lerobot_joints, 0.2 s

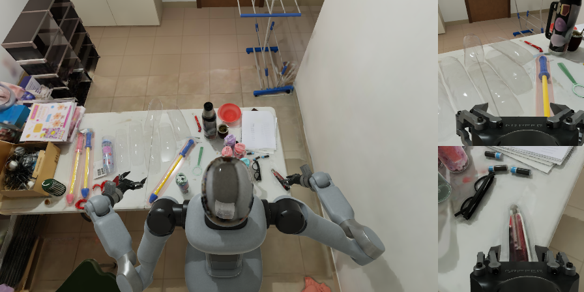R joints -104 27 39 104 40 -35 -31, 326 -367 36, 36 38 -85, 50 -85 -17, 57. L joints 110 -69 -90 -113 -13 27 68, 299 470 197, 76 -29 -58, -36 -93 0, 102. Camera -190 14 1410, 48 1 -88, 0 -100 -1
{"right_j1.pos": -104.2, "right_j2.pos": 27.3, "right_j3.pos": 38.9, "right_j4.pos": 103.8, "right_j5.pos": 40.2, "right_j6.pos": -34.5, "right_j7.pos": -30.9, "right_grip.pos": 56, "left_j1.pos": 110.3, "left_j2.pos": -68.9, "left_j3.pos": -90.5, "left_j4.pos": -112.8, "left_j5.pos": -12.7, "left_j6.pos": 27.3, "left_j7.pos": 68.1, "left_grip.pos": 100}

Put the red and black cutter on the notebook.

{"right_j1.pos": -103.1, "right_j2.pos": 27.0, "right_j3.pos": 37.2, "right_j4.pos": 103.4, "right_j5.pos": 40.3, "right_j6.pos": -34.3, "right_j7.pos": -30.4, "right_grip.pos": 55, "left_j1.pos": 110.3, "left_j2.pos": -68.9, "left_j3.pos": -90.5, "left_j4.pos": -112.8, "left_j5.pos": -12.7, "left_j6.pos": 27.3, "left_j7.pos": 68.1, "left_grip.pos": 100}
